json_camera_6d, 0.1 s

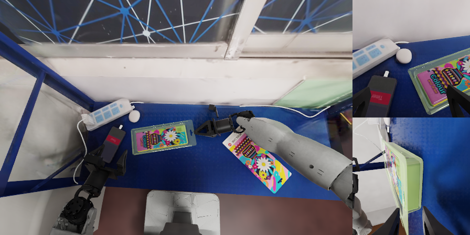R 95 66 748, -91 25 32, 38 23 90, 26. L -232 121 626, 24 -72 66, 97 21 -12, 89. Camera 776, -4 -29 -96
{"right": {"position": [0.095, 0.066, 0.748], "rotation": [-0.155, -0.940, 0.303, 0.379, 0.227, 0.897], "gripper": 0.026}, "left": {"position": [-0.232, 0.121, 0.626], "rotation": [0.058, -0.665, -0.745, 0.970, 0.214, -0.116], "gripper": 0.089}}

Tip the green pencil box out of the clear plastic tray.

{"right": {"position": [0.085, 0.067, 0.748], "rotation": [-0.159, -0.939, 0.304, 0.382, 0.225, 0.896], "gripper": 0.027}, "left": {"position": [-0.232, 0.121, 0.626], "rotation": [0.056, -0.665, -0.744, 0.970, 0.213, -0.117], "gripper": 0.090}}
